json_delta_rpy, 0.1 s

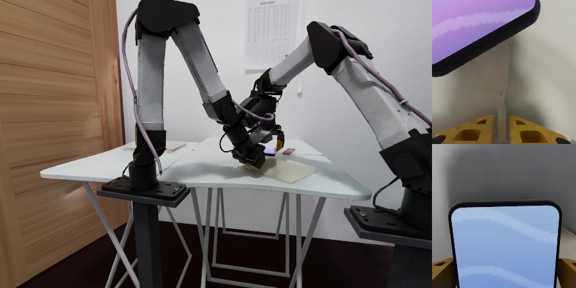R 388 1 53, 19 -1 -98, -2 -100 1, 71. L 258 24 18, 55 -35 -76, -55 -83 -1, 8. Camera -387 -21 221, 94 27 -20, 28 -96 0

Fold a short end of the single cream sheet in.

{"right": {"position": {"x": 0.7, "y": 0.5, "z": -4.9}, "rotation": {"roll": 0.3, "pitch": -0.2, "yaw": -0.1}, "grip": 0.62}, "left": {"grip": 0.00}}
